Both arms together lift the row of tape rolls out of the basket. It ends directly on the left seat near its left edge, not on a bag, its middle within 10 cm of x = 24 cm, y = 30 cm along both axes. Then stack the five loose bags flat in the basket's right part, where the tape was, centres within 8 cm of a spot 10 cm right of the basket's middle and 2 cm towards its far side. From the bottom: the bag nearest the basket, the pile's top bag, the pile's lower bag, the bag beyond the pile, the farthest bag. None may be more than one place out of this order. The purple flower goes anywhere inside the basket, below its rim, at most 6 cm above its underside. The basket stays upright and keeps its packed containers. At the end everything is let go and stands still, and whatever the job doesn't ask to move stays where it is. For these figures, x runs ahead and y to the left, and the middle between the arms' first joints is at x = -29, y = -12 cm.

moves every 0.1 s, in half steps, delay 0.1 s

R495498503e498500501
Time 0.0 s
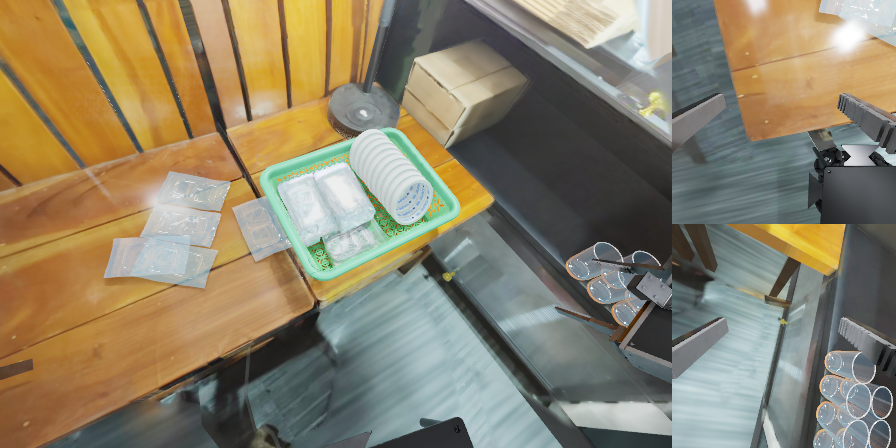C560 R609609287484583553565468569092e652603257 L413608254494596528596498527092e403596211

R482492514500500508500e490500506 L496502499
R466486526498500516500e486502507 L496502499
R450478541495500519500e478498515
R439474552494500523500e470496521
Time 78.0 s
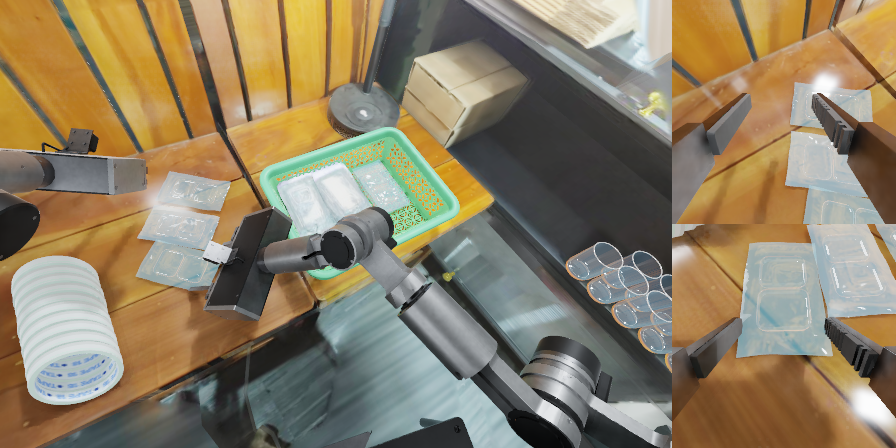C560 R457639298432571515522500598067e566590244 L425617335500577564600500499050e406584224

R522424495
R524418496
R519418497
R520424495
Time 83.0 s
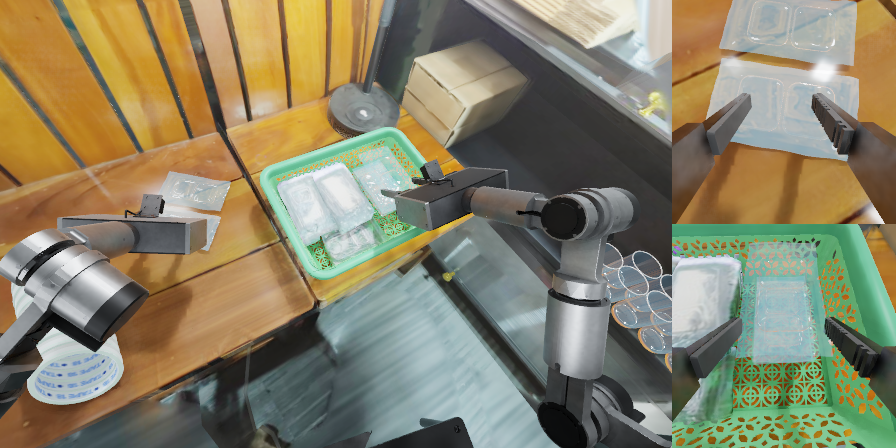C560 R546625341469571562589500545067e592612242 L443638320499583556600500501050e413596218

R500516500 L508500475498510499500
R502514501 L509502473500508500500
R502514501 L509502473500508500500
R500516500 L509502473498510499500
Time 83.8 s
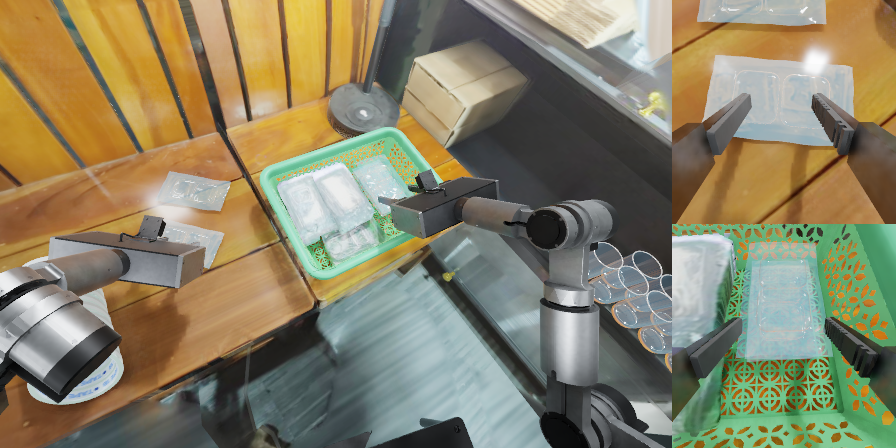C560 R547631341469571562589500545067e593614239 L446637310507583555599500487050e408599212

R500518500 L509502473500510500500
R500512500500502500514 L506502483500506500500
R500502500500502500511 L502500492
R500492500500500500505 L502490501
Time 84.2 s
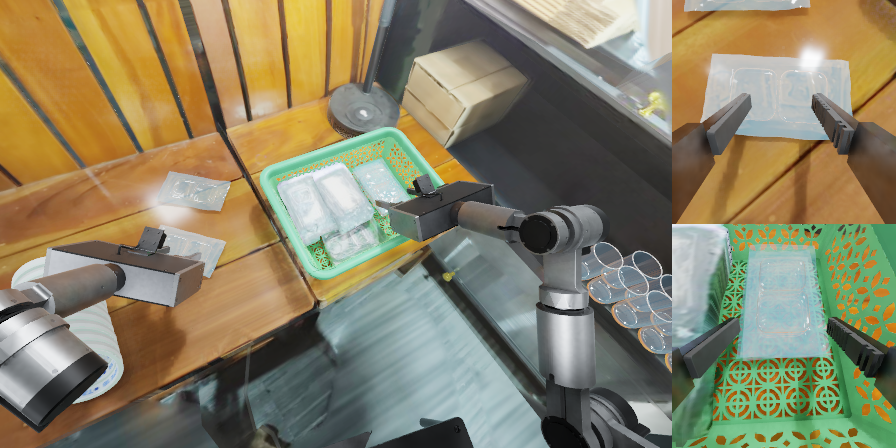C560 R547634341469571563589500545075e594615238 L448637306510583555598500482050e406600210

R500484500 L502480507
R500458500 L501460504
R500434500 L500444500
R500426500 L500438500
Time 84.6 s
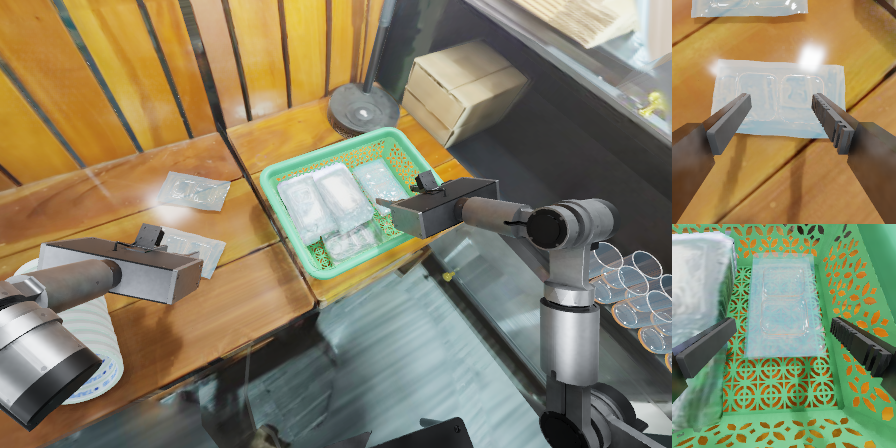C560 R547628341469572562589500545078e592613240 L448633305509584553598500482050e406598212

R500428500 L499438502
R499428502 L499438502
R499426502 L500438500
R500458500 L500464500
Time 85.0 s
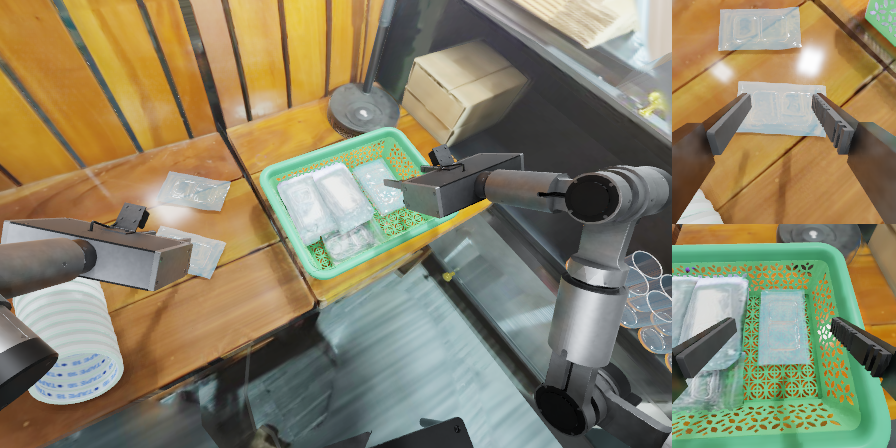C560 R547613341469572562589500545078e589607247 L448620305509584553598500482050e405592217

R500490500 L499490502
hold
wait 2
L503500505e501498502
L503504521e506496508
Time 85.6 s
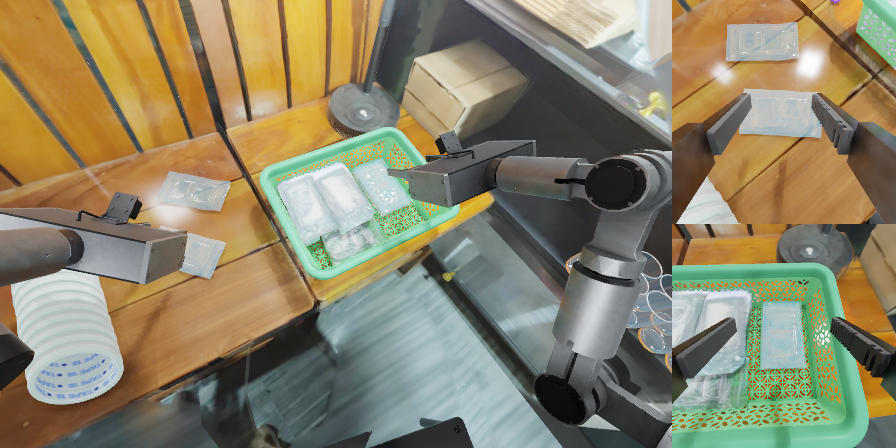C560 R546608341469571563589499545078e588605250 L448616306510584554598500482050e405589219

L504506542501500498500e511492513
L503508559503500497500e516488519
L502510571505500497500e521486522
L502512581505498497500e526482525
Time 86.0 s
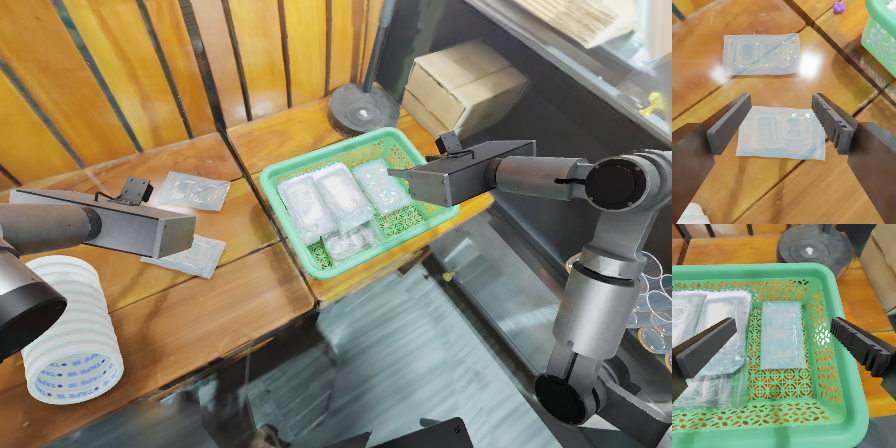C560 R546608341469571563589499545078e588605250 L449618316511583554598499482050e408587222

L498516586505498497500e529478530
L494516587505498497500e530476528
L494514585507498498500e532474529
L490518578506498500500e532474527
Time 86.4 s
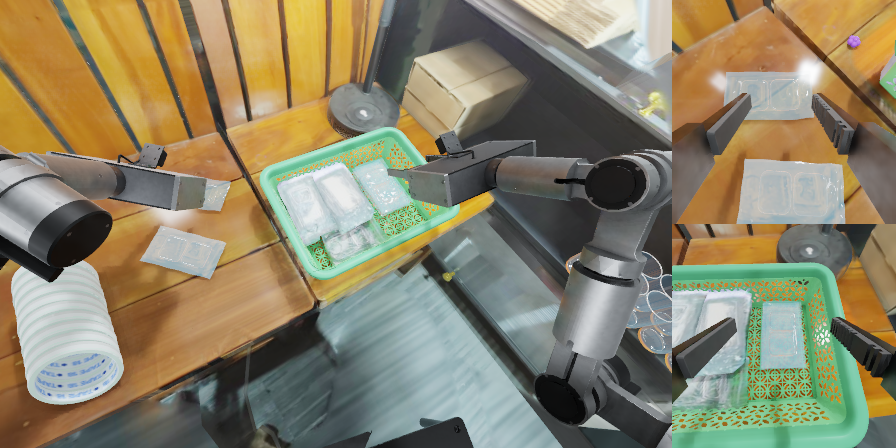C560 R546608341469571563589499545078e588605250 L448622334512581558599498483050e415583228

L488518569506498500500e531474524
L486516561506498502500e529474522
L487512548506498502500e526476519
L488512538e521480514
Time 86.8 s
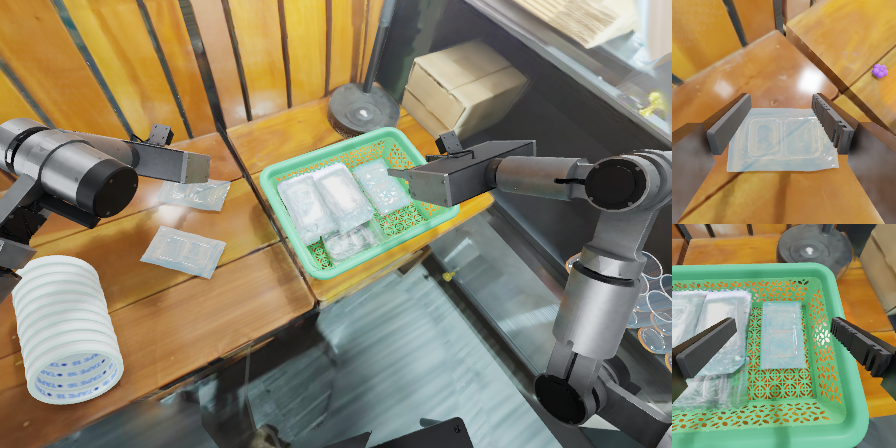C560 R546608341469571563589499545078e588605250 L445626349511578561599499485050e421577233

L491508527503498503500e518484511
L495504513e507492504
L498502506e501496502
hold
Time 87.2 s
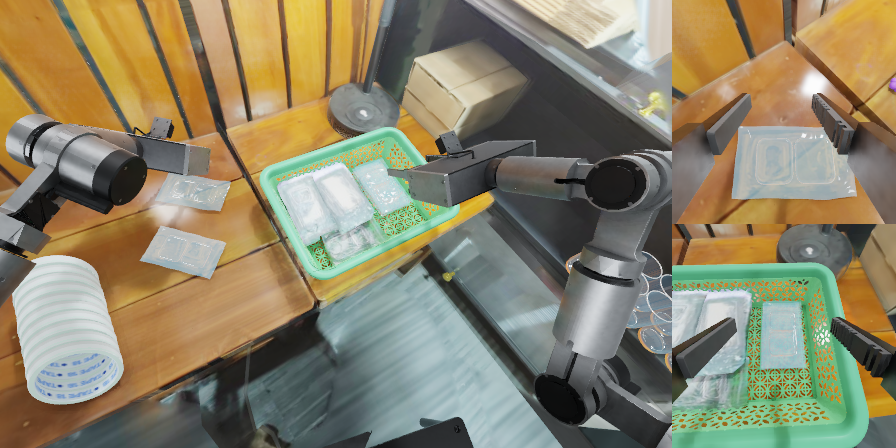C560 R546608341469571563589499545078e588605250 L444627354509577563599500486050e424574235

hold
hold
hold
R492500500500496500500e498500499
R463504501500488500500e492494500
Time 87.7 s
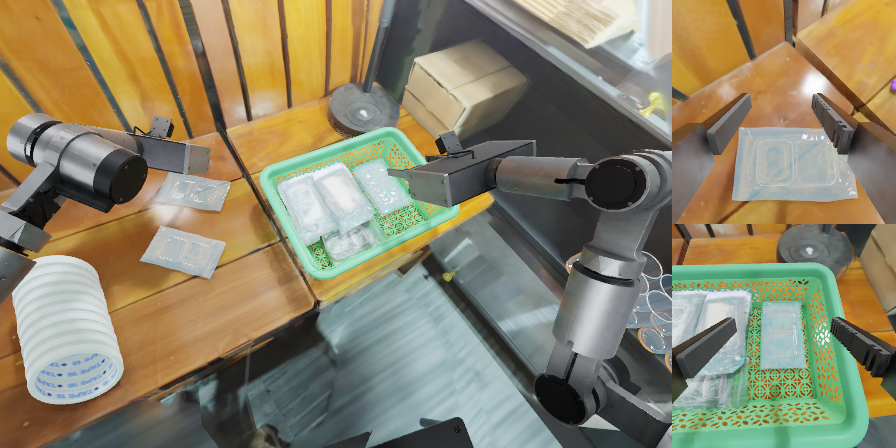C560 R546608341469571563589499545078e587605250 L444627354509577563599500486050e424574236

R426506497500480500500e481486501
R393508491498472499500e470478503
R366510482498464499500e464470503
R347512467500458500500e460468502
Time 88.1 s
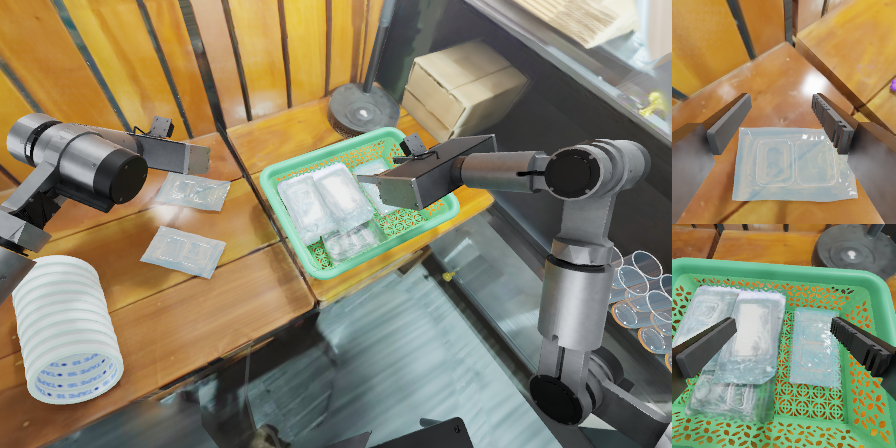C560 R529611340459573555580500560078e583601250 L444627354509577563599500486050e424574236

R337512452500454500500e457464499
R336514439499454502500e455460497
R340514425499456502500e458460495
R351516414500458500500e460460494
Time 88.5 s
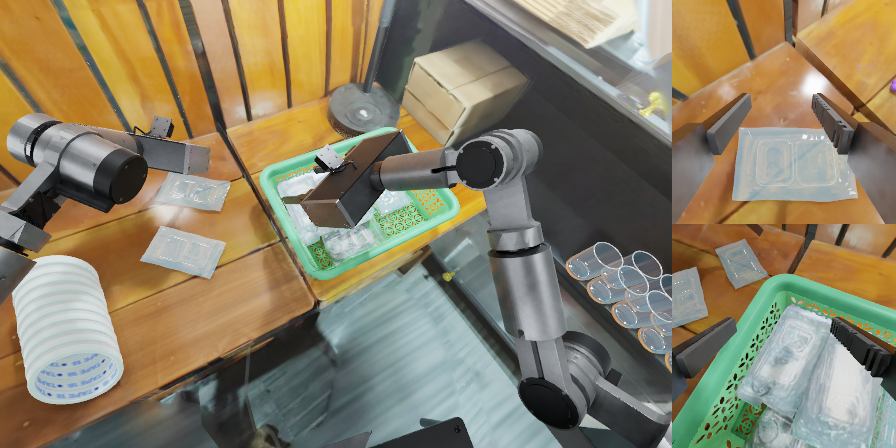C560 R489615326441572535552501586078e573593250 L444627354509577563599500486050e424574236

R368516412500460500500e463462492
R392516416500466500500e469468492
R414512424501474502500e476476490
R438510443502480501500e482482491
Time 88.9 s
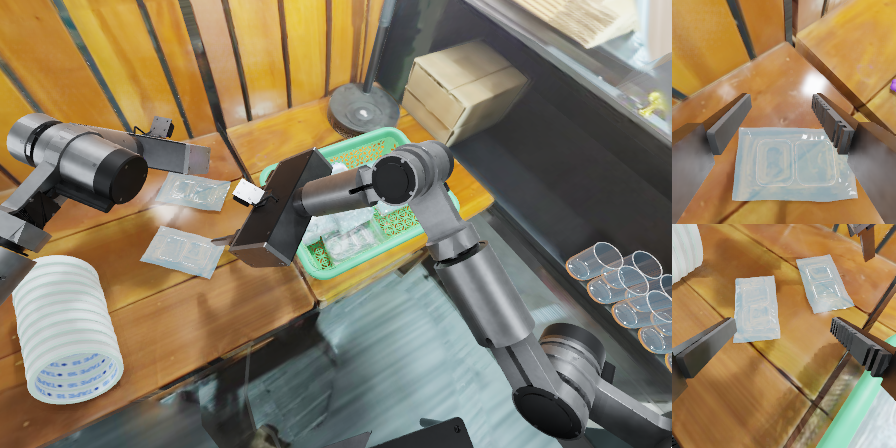C560 R467618311434572521530501595078e566586249 L444627354509577563599500486050e424574236

R465506466500488500500e488486497
R489500487e496496499
hold
hold
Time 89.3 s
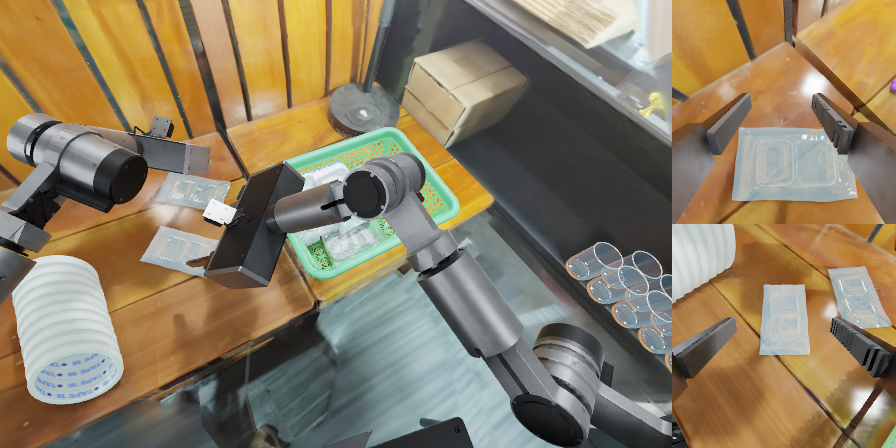C560 R461619304432572516523500597078e564584248 L444627354509577563599500486050e424574236

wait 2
R498512499500500500507
R496522501500500500507
R496526501
R498526499
R498526499
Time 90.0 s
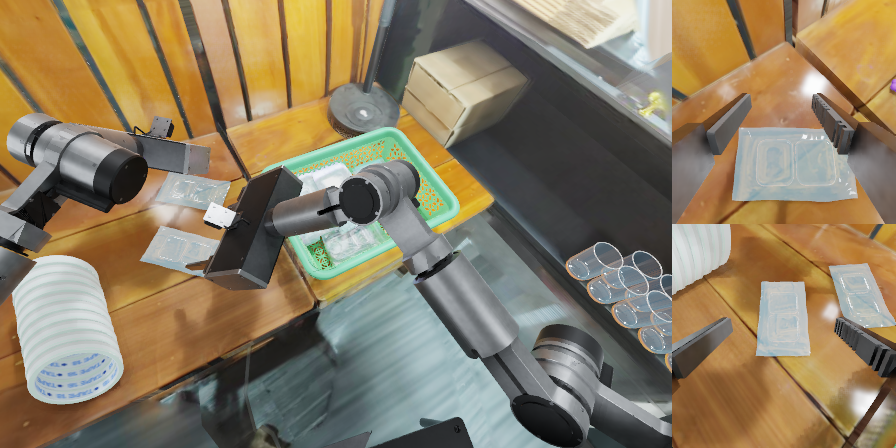C560 R460622304432571516523500597085e564585247 L444627354509577563599500486050e424574236

R496528499
R496528499
R498526499
R498526499
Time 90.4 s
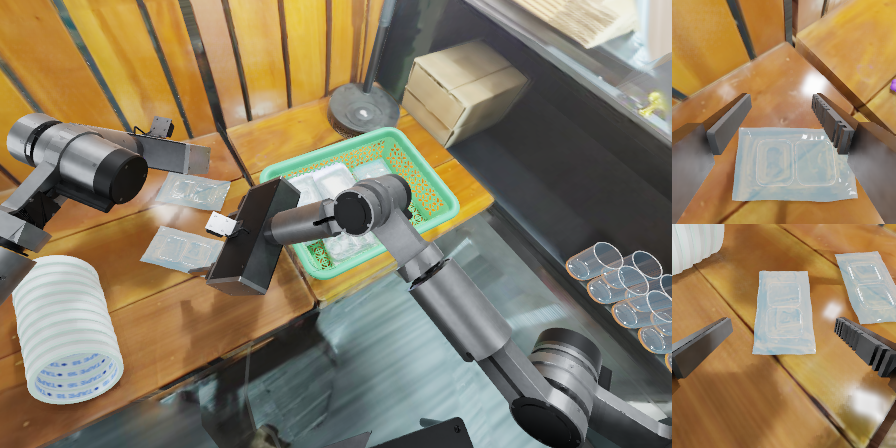C560 R459628304432571516523500597085e565586247 L444627354509577563599500486050e424574236

R496526499499500498500
R496524501
R494520500
R491516504
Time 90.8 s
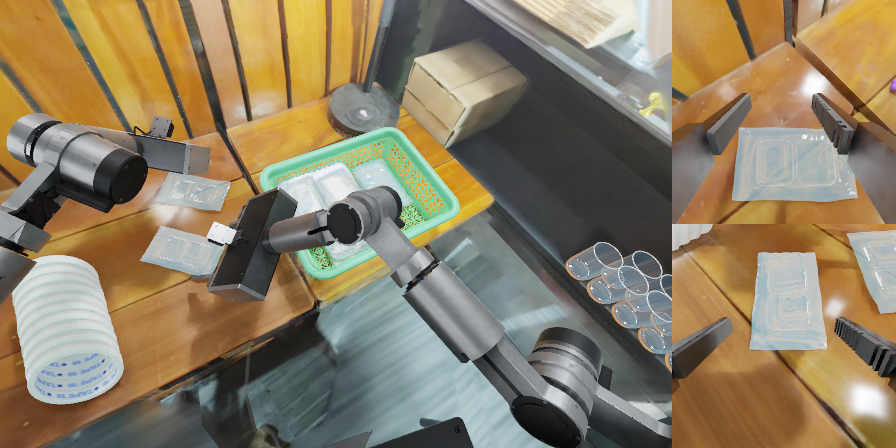C560 R458634304433573515523501597085e565586247 L444627354509577563599500486050e424574236

R491518502
R493518502
R493518502
R498516499
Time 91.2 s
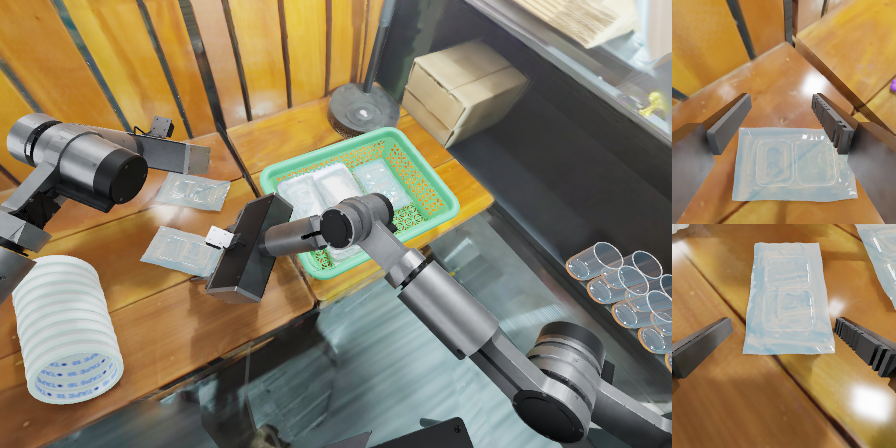C560 R457639304433572515523501597085e565584248 L444627354509577563599500486050e424574236

R504512499
R504506499502500501470
R502502499500500500470
R500502500500500500480
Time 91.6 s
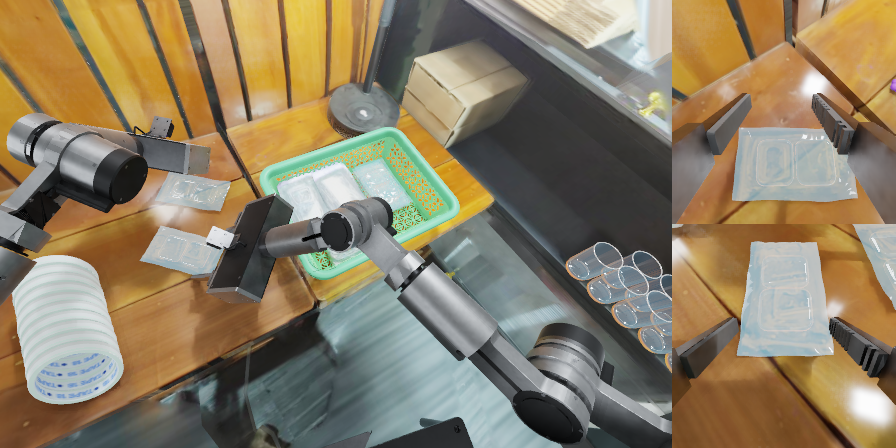C560 R457639305432571516523500597071e565585248 L444627354509577563599500486050e424574236

R500500500500500500488
R500500500500500500488
R501502498500500500488
R500494500
R500484500
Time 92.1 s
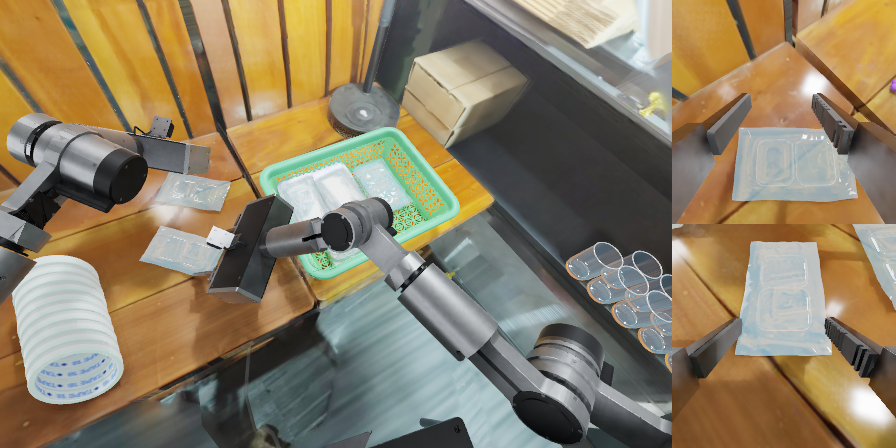C560 R457639305432571516523500597067e565585248 L444627354509577563599500486050e424574236

R511452497
R522424495
R522420495
R519416497
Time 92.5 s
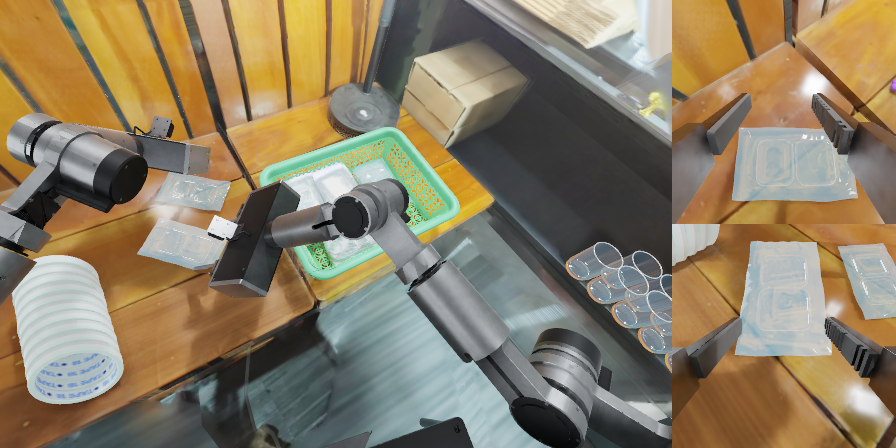C560 R460628304432572516523500597067e565586247 L444627354509577563599500486050e424574236

R518420494
R518422494
R511454499
R502490501
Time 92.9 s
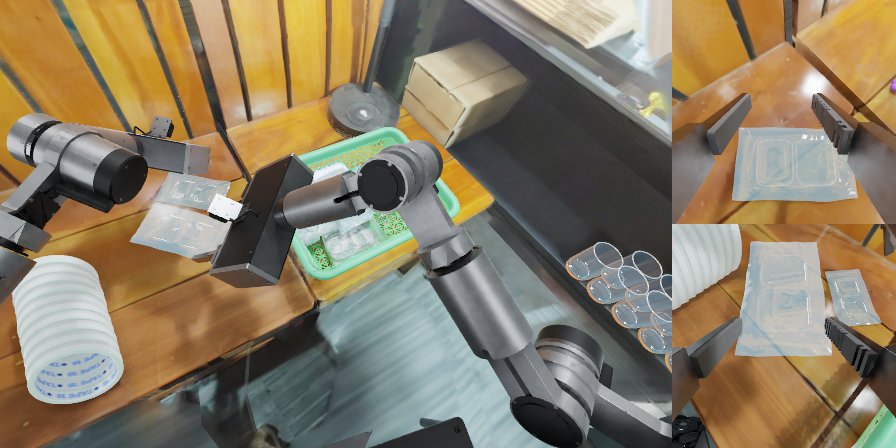C560 R464612303432572516523500597067e564584247 L444627354509577563599500486050e424574236

hold
hold
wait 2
R508498508500502500490e502502501
R529498530500510500490e510512503
